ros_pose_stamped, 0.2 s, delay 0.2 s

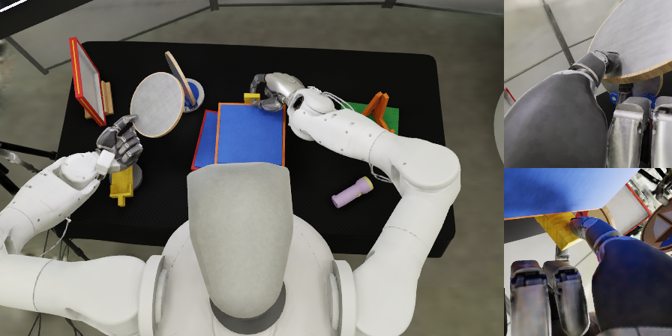R 548 7 146, 4 68 -74, -100 6 0, 11, tips -38 -86 195, -37 -104 195, -22 -79 98, -2 -81 91, 17 -86 81. L 456 305 198, 70 -58 41, 14 -45 -88, 8, tips -38 88 190, -39 104 191, -24 80 97, -4 80 92, 15 86 82. Camera -12 -11 1218, 31 1 -95, 3 -100 0
right_pose: {position: {x: 0.5476, y: 0.0066, z: 0.1463}, orientation: {x: -0.641, y: 0.677, z: 0.248, w: 0.265}}
right_gripper: {position: 0.0109}
right_thumb: {thumb_x: -0.0380, thumb_y: -0.0863, thumb_z: 0.1947}
right_index: {index_x: -0.0373, index_y: -0.1039, index_z: 0.1949}
right_middle: {middle_x: -0.0223, middle_y: -0.0794, middle_z: 0.0975}
right_ring: {ring_x: -0.0021, ring_y: -0.0806, ring_z: 0.0908}
right_little: {little_x: 0.0168, little_y: -0.0864, little_z: 0.0815}
left_pose: {position: {x: 0.4565, y: 0.3054, z: 0.1978}, orientation: {x: -0.293, y: 0.457, z: -0.801, w: 0.253}}
left_gripper: {position: 0.0078}
left_thumb: {thumb_x: -0.0383, thumb_y: 0.0883, thumb_z: 0.1902}
left_index: {index_x: -0.0391, index_y: 0.1036, index_z: 0.1906}
left_middle: {middle_x: -0.0242, middle_y: 0.0799, middle_z: 0.0972}
left_ring: {ring_x: -0.0043, ring_y: 0.0800, ring_z: 0.0923}
left_little: {little_x: 0.0149, little_y: 0.0859, little_z: 0.0820}

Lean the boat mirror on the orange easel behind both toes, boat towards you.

right_pose: {position: {x: 0.5446, y: 0.0484, z: 0.1320}, orientation: {x: -0.591, y: 0.717, z: 0.238, w: 0.283}}
right_gripper: {position: 0.0000}
right_thumb: {thumb_x: -0.0382, thumb_y: -0.0858, thumb_z: 0.1950}
right_ring: {ring_x: -0.0022, ring_y: -0.0807, ring_z: 0.0907}
left_pose: {position: {x: 0.4808, y: 0.3384, z: 0.2189}, orientation: {x: -0.333, y: 0.362, z: -0.819, w: 0.295}}
left_gripper: {position: 0.0000}
left_thumb: {thumb_x: -0.0384, thumb_y: 0.0882, thumb_z: 0.1903}
left_index: {index_x: -0.0393, index_y: 0.1045, index_z: 0.1910}
